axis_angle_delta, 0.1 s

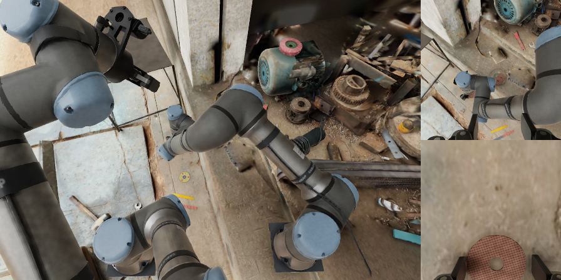R 571 162 -183, 0 0 -100, 17 -98 0, 73. L 322 163 579, 40 -29 -87, -57 -82 1, 51. Camera -127 15 1051, 51 -1 -86, -2 -100 0

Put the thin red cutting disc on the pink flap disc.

right position: 0.1 0.1 0.1; rotation: 0.74 -0.50 -0.46 0.1; gripper: 7.2
left position: 0.0 0.0 0.0; gripper: 5.0
